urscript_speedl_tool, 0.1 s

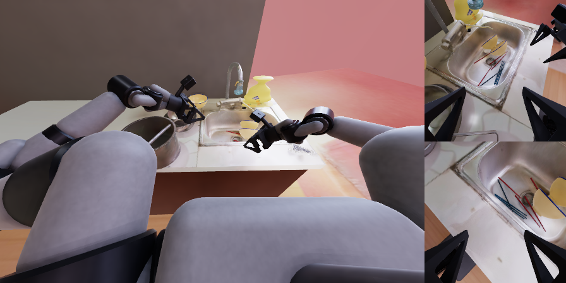R 176 378 371, -46 77 45, 69 0 72, 89. L -62 275 438, 72 57 38, 47 0 -88, 89. Base. Camera 459, 0 72 69, 100 0 0

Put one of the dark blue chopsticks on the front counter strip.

speedl(in_tool([0.000, 0.000, 0.000, 0.00, 0.00, 0.00]), a=5) # right
rq_move(2) # right
speedl(in_tool([0.000, 0.000, 0.000, 0.00, 0.00, 0.00]), a=5) # left
rq_move(3) # left
set_base([0.048, 0.011, 0.01])
